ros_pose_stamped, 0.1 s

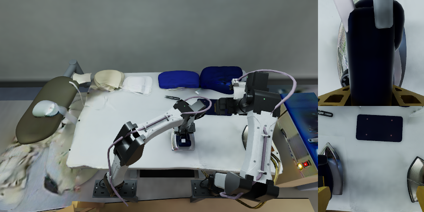R 275 -287 306, 47 0 -88, 0 -100 0, 94. L 258 -101 115, 15 -7 -99, 0 -100 7, 33. Camera -110 3 926, 54 2 -84, 0 -100 -2
right_pose: {position: {x: 0.2746, y: -0.2870, z: 0.3061}, orientation: {x: -0.970, y: -0.001, z: -0.244, w: 0.002}}
right_gripper: {position: 0.0940}
left_pose: {position: {x: 0.2579, y: -0.1008, z: 0.1151}, orientation: {x: 0.997, y: 0.002, z: 0.076, w: 0.033}}
left_gripper: {position: 0.0325}

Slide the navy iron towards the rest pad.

right_pose: {position: {x: 0.2747, y: -0.2870, z: 0.3062}, orientation: {x: -0.970, y: -0.001, z: -0.245, w: 0.002}}
left_pose: {position: {x: 0.2574, y: -0.0899, z: 0.0838}, orientation: {x: 0.997, y: 0.003, z: 0.079, w: -0.011}}
left_gripper: {position: 0.0000}
